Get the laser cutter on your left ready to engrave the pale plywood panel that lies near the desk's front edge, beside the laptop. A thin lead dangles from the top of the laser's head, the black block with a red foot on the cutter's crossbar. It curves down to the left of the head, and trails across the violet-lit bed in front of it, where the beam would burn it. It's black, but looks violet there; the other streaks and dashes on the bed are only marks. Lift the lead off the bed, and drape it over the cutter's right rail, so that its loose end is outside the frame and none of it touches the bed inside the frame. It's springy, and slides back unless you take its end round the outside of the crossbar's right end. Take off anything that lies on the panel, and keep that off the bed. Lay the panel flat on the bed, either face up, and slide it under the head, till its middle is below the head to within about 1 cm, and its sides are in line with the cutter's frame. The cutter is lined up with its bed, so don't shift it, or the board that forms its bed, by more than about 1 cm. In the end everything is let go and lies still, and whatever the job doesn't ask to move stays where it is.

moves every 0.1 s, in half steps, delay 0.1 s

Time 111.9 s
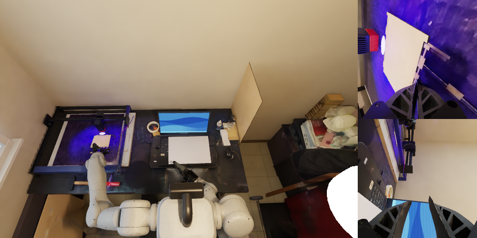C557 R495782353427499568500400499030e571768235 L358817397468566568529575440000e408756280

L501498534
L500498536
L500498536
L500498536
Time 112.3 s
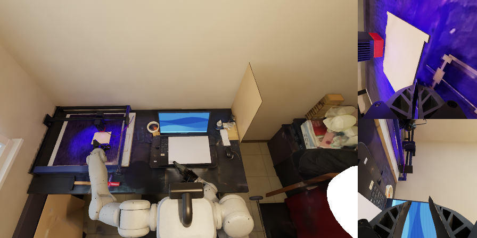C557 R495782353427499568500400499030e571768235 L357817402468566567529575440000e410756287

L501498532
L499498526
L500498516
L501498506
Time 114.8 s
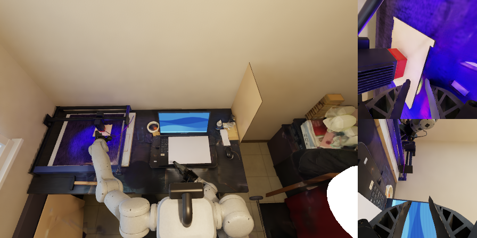C557 R495782353427499568500400499030e571768235 L358814415469566568529575441030e413752300

L494456441
L494440439
L493450453
L493468465
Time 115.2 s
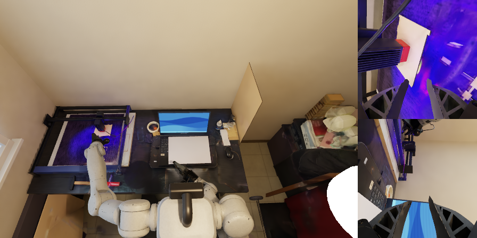C557 R495782353427499568500400499030e571768235 L357804405468566568529575441030e408753288

L498486482
L497494492
hold
hold
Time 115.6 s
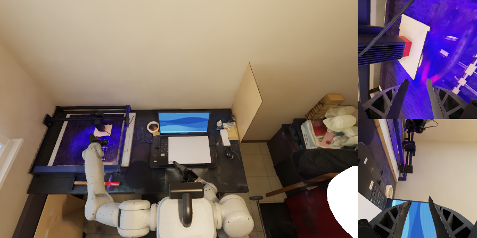C557 R495782353427499568500400499030e571768235 L357802403468566568528575440030e406753284

hold
hold
hold
hold
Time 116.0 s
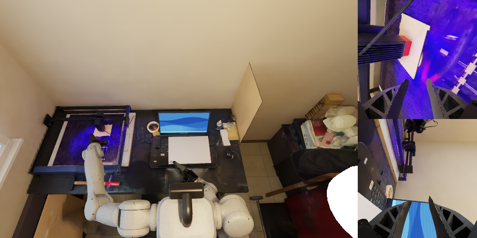C557 R495782353427499568500400499030e571768235 L357802403468566568529575440030e406753284

hold
hold
hold
hold
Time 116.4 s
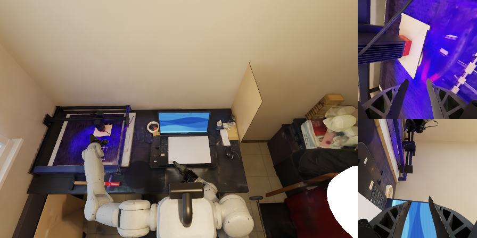C557 R495782353427499568500400499030e571768235 L357802403468566568529575440030e406753284

hold
hold
hold
hold
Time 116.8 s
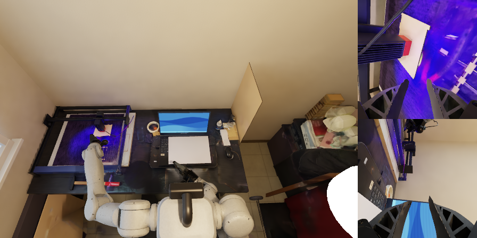C557 R495782353427499568500400499030e571768235 L357802403468566568529575440030e406753284

done
